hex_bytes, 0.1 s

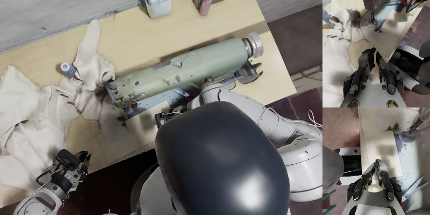R 9 1121 122, -67 71 -23, -28 5 96, 0. L -250 1074 13, 47 53 70, 83 0 -55, 0. Camera 1173, 0 99 17, 100 0 0

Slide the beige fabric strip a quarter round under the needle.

80E7FD82F800800800FFF7F8813810800800800FFF
